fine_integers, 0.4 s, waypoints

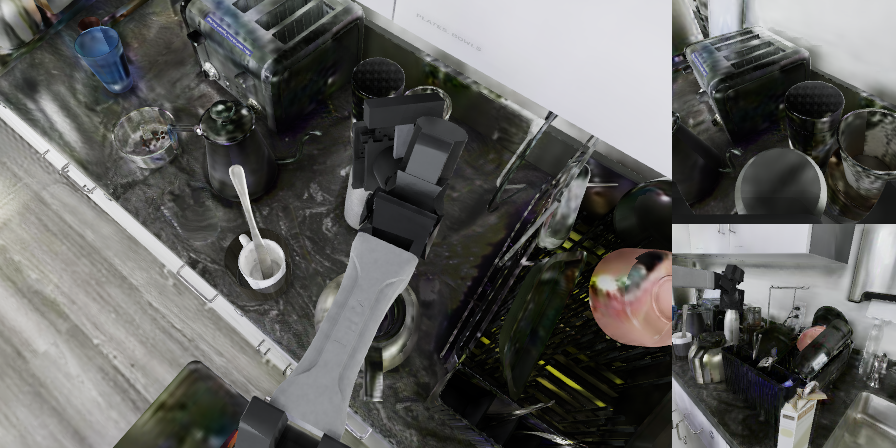R 498 206 197, 56 72 -41, 77 -64 -7, 49. Camera 152 5 782, 34 27 -90, 63 -78 1
49833,20580,19735,-20876,-9254,-12966,4921

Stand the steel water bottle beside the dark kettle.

48667,25920,21789,-18923,-11038,-12792,853
